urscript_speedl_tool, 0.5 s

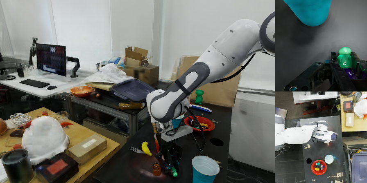R 159 560 537, 24 87 -43, -88 1 -48, 28. Camera 588, 0 35 94, 100 -1 0

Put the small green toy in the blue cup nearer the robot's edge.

speedl(in_tool([0.068, -0.017, -0.159, 0.00, -0.27, 0.01]), a=5)
rq_move(255)
